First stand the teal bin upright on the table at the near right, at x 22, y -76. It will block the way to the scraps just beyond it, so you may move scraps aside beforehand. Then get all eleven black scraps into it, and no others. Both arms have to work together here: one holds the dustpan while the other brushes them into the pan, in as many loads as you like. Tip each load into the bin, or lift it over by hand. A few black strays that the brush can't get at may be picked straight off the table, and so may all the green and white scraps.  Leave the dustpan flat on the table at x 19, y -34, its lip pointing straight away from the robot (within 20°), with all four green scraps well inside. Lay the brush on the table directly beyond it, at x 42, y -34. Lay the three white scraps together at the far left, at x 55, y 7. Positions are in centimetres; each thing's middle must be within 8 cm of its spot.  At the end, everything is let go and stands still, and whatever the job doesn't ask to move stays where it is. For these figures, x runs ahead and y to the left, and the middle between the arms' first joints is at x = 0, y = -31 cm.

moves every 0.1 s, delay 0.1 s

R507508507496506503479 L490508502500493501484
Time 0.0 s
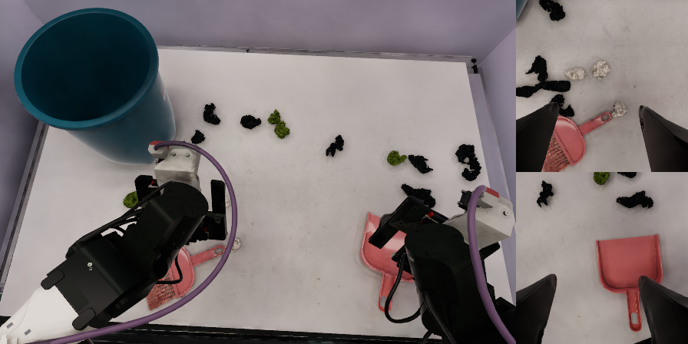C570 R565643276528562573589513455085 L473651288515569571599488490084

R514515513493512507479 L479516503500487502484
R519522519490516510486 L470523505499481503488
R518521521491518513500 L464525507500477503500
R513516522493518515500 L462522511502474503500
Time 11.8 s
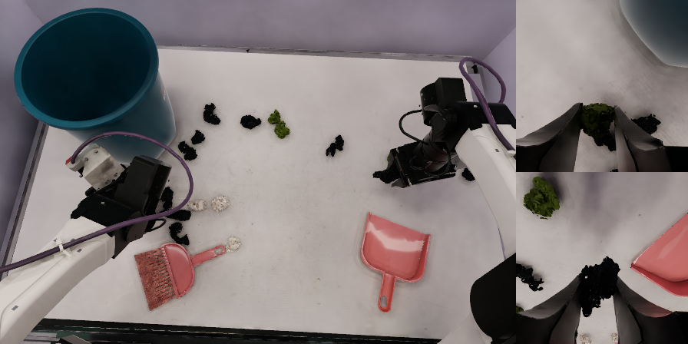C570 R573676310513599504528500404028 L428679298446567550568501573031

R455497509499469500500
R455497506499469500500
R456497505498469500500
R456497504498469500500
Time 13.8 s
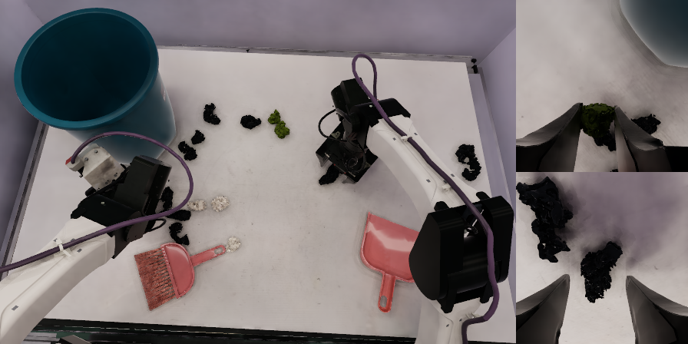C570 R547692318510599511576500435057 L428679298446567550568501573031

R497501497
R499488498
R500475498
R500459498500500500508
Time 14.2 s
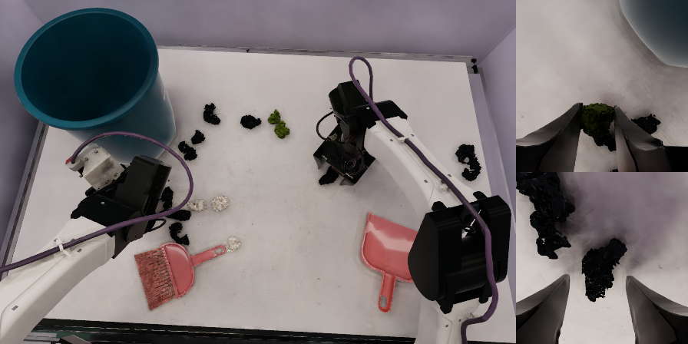C570 R546693317508599510577500436057 L428679298446567550568501573031

R500445500501500500508
R499451501502500500505
R501464498
R502476494
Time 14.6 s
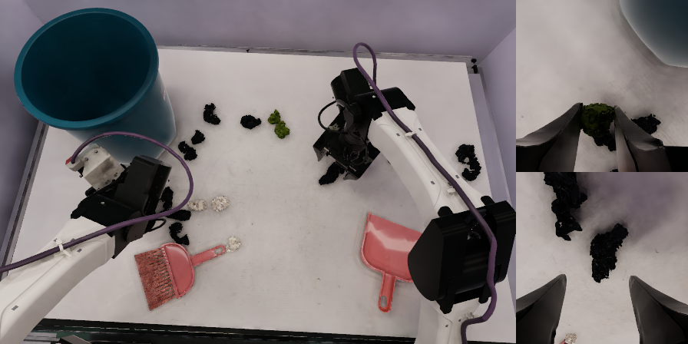C570 R545684318508599510577500436064 L428679298446567550568501573031

R502479495
R502479499
R501479500
R501479502503501500500
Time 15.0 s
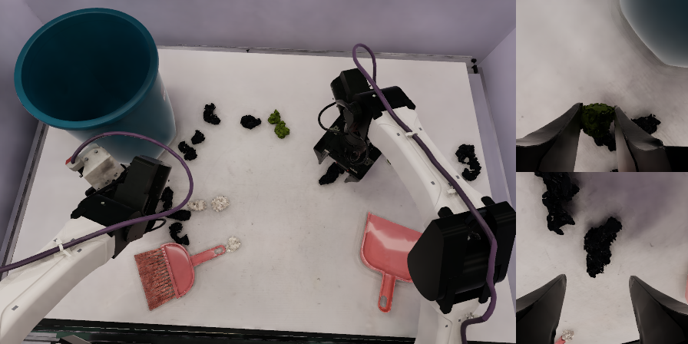C570 R546684316509599507577498436064 L428679298446567550568501573031

R500481503504501501500
R500486503503501501500
R501494501
R501502500
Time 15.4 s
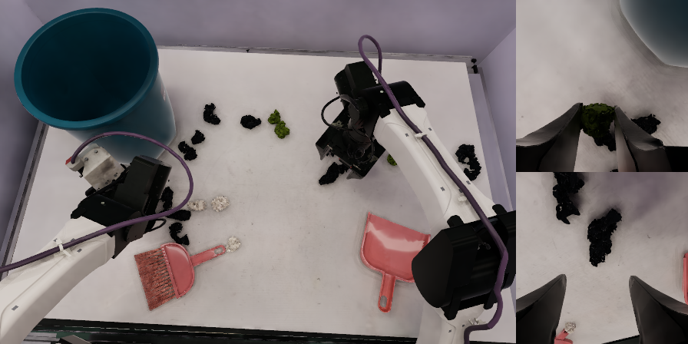C570 R546677317508599511577501436064 L428679298446567550568501573031

R501506500
R501506501
R501506501
R501506501
R501506501
R501506500
R501505500
R501505500
R515505501500497499515 L514500505504504501500
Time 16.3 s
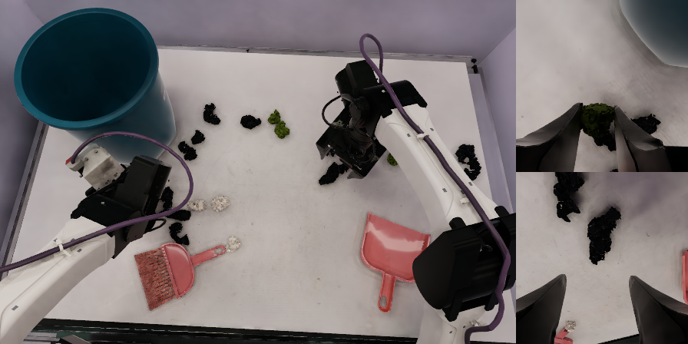C570 R546677317508599511577501436064 L428679298446567550568501573031

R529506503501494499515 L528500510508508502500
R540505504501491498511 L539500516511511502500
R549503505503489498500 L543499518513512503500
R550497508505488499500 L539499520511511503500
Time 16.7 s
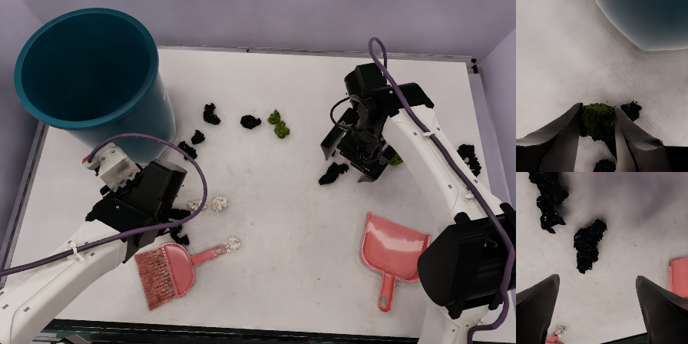C570 R555681317509599508579498439079 L439679301453565560576496565031

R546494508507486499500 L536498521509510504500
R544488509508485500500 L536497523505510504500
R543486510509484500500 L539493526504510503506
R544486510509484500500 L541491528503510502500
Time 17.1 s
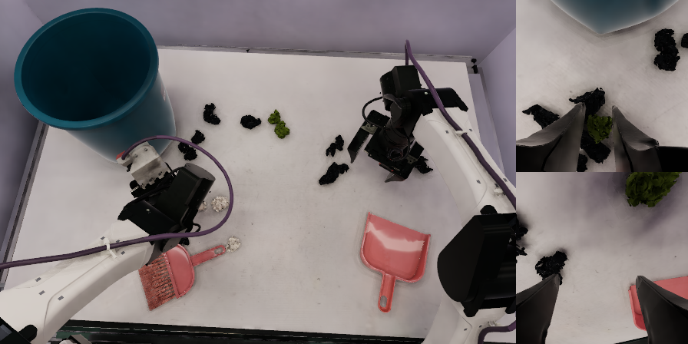C570 R569683318509599510585498447079 L451681306459562567583495556026

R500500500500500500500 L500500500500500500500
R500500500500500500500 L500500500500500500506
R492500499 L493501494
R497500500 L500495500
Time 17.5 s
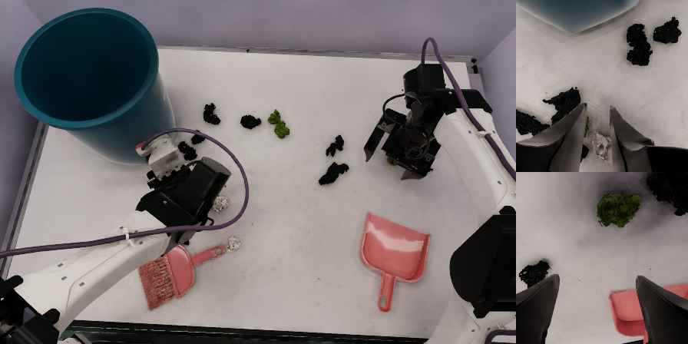C570 R573682318509599511586498449079 L455681308460562568585497553020

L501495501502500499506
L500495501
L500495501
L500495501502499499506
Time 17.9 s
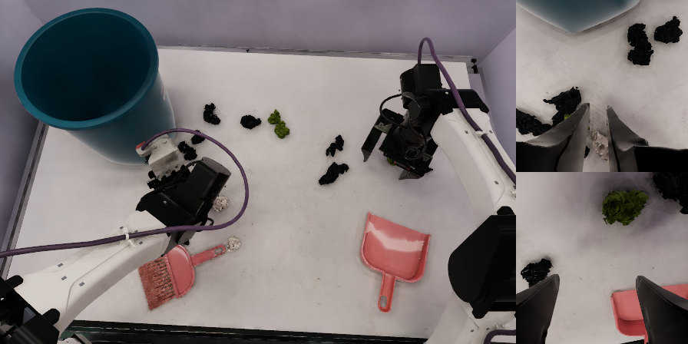C570 R573682318509599511586498449079 L455681308460562568585497553016

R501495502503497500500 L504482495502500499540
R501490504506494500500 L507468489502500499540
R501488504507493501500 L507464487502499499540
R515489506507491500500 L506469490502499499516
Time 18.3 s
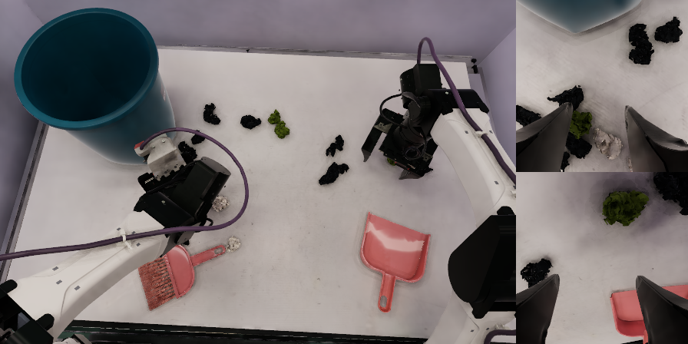C570 R573682318509599512587498451079 L456676307461562568585495552057

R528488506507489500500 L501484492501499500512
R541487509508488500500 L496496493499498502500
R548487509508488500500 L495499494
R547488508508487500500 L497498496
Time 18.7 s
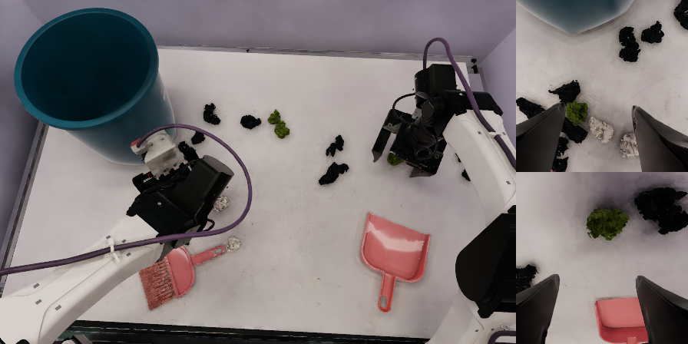C570 R584683319508599515590499457079 L457672306462562569585494552069

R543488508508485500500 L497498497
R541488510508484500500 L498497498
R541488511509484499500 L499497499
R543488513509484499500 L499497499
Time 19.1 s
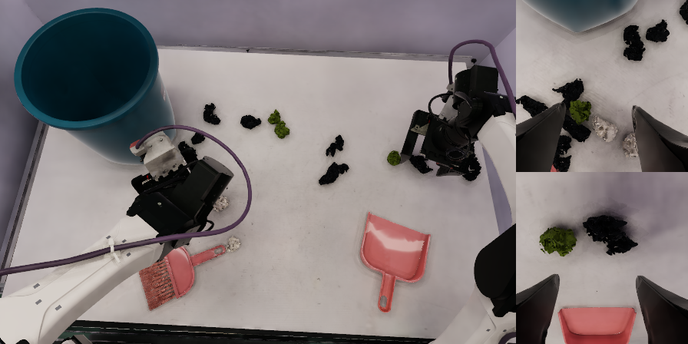C570 R598683319507598517594500467079 L457673305461562568584495553069

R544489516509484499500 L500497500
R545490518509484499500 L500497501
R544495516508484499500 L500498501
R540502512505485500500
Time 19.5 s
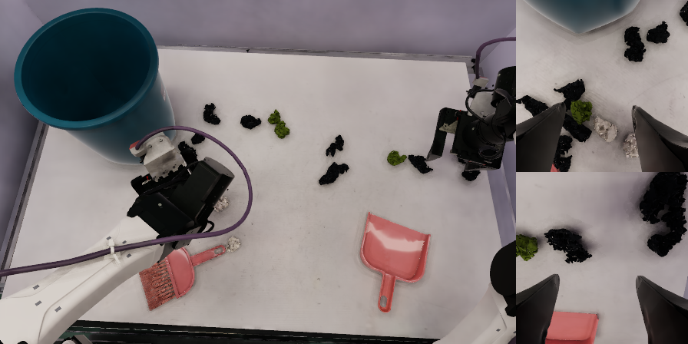C570 R612679321507597525597499477079 L456672305460561568584495554069

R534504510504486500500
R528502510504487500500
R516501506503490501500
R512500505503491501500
